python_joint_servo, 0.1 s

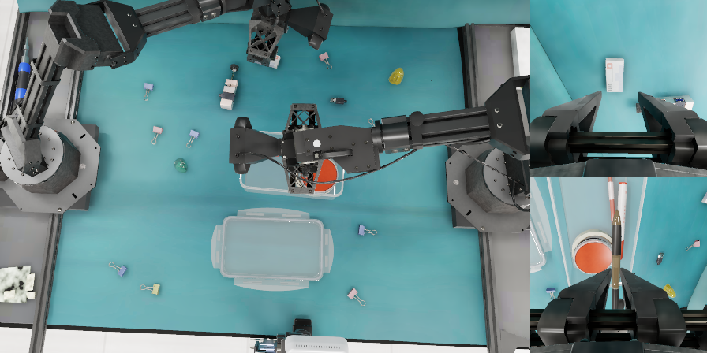R joints 4 15 2 -16 76 9, 20 -55 145, 27 -3 -96, 96 1 27, 10. L joints 31 39 -26 1 78 44, 270 22 74, 0 2 -100, -97 23 1, 46. Camera -237 -1 969, 24 1 -97, 4 -100 0
right.servo_j([0.075, 0.256, 0.042, -0.278, 1.332, 0.153])
right.gripper.move(0.010)
left.servo_j([0.542, 0.681, -0.450, 0.009, 1.360, 0.770])
left.gripper.move(0.046)

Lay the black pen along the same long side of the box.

right.servo_j([0.048, 0.299, -0.035, -0.302, 1.355, 0.127])
right.gripper.move(0.000)
left.servo_j([0.542, 0.682, -0.458, 0.005, 1.368, 0.773])
left.gripper.move(0.047)
